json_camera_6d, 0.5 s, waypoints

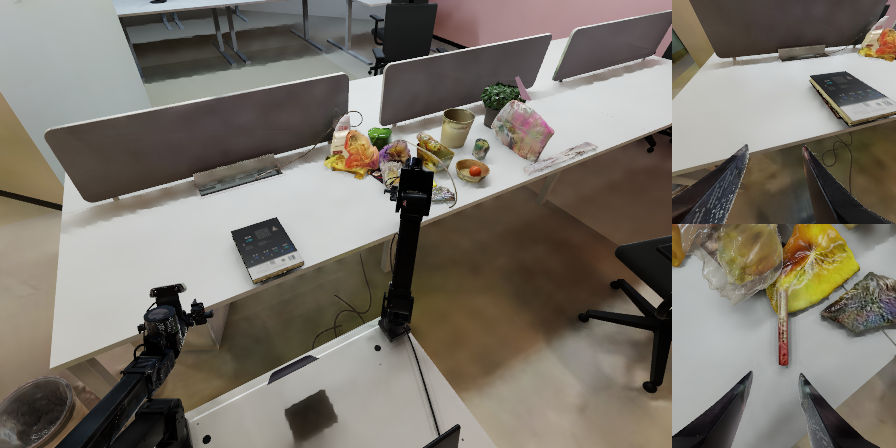R 271 -92 1356, 7 25 96, 99 12 -11, 48. L -404 211 905, -22 -33 92, 97 -15 18, 60. Camera 906, 0 -73 -68
{"right": {"position": [0.271, -0.092, 1.356], "rotation": [0.146, -0.959, 0.241, 0.987, 0.124, -0.106], "gripper": 0.048}, "left": {"position": [-0.404, 0.211, 0.905], "rotation": [-0.075, -0.931, -0.357, 0.972, -0.148, 0.181], "gripper": 0.060}}

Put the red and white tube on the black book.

{"right": {"position": [0.280, -0.102, 1.384], "rotation": [0.125, -0.969, 0.214, 0.988, 0.103, -0.112], "gripper": 0.043}, "left": {"position": [-0.400, 0.213, 0.907], "rotation": [-0.083, -0.933, -0.350, 0.976, -0.147, 0.162], "gripper": 0.060}}
